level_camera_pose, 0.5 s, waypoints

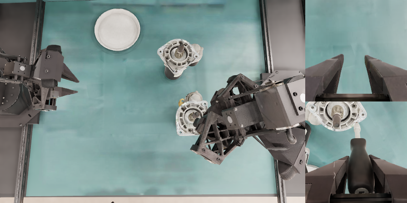R 115 463 49, -15 99 3, -51 -6 -86, 22. L -203 618 164, 59 81 -1, -2 1 -100, 24. Camera 799, 2 98 19, 100 -2 0
R529616262485599503449494414022 L449654291559581499498501400024

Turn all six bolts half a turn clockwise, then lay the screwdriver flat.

R529620261497600499471499404000 L448657292556583500498501400025
